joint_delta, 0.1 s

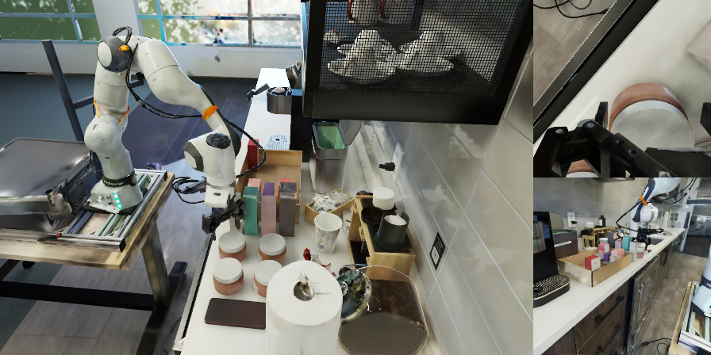R joints 11 19 -41 -124 17 138 4, 492 -273 69, -1 -2 -100, 72 69 -2, 87. Camera 729 -1108 862, -10 83 -55, 99 12 0

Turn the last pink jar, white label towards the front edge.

R465543523546536486464501
